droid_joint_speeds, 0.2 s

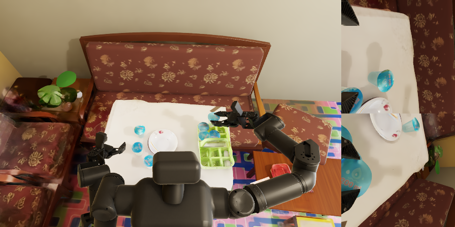R joints 82 -108 -62 -94 -68 3 36, 537 -235 174, 37 72 -58, 89 -46 0, 54. L joints 21 12 28 -153 -6 73 -49, 375 328 150, 78 -23 -58, -26 -96 3, 108. Camera -140 2 1232, 55 2 -84, 4 -100 0

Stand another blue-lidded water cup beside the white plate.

[0.02, -0.23, -0.02, -0.17, -0.13, 0.12, -0.37, 0.61, 0.00, 0.00, 0.00, 0.00, 0.00, 0.00, 0.00, 0.00]
